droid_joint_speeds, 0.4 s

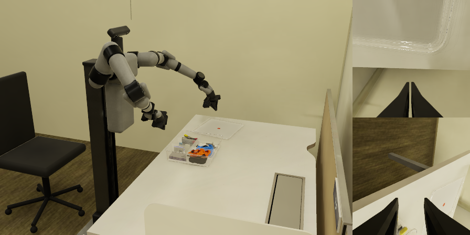R joints -57 23 -111 -114 -50 17 -20, 182 150 88, 5 67 -74, -1 74 67, 31. L joints -4 84 -15 -81 -33 -19 -36, 371 612 70, 29 23 -93, -95 20 -25, 2. Camera 943 -1638 850, -34 88 -34, 93 36 0

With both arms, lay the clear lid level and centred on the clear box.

[0.13, -0.07, 0.00, 0.16, -0.06, -0.02, 0.14, 0.65, 0.00, -0.09, 0.03, 0.06, -0.08, -0.02, -0.01, 0.97]
